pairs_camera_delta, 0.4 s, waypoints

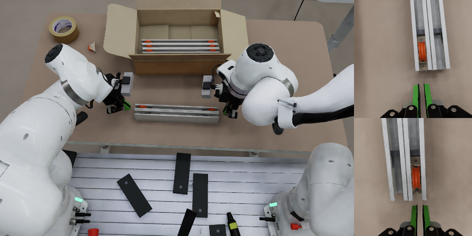R 180 -24 1106, -11 43 90, 9 -89 44, 10. L -185 -43 1114, 45 40 80, -4 90 -43, 10. Camera 1026, 0 -43 -90

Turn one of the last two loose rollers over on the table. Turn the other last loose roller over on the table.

R: position x=+75 y=+11 z=-22 rotation rx=-3.0 ry=+20.9 rz=+16.5 grip=+56 | L: position x=-101 y=-124 z=+45 rotation rx=-0.5 ry=+4.6 rz=-6.6 grip=+56
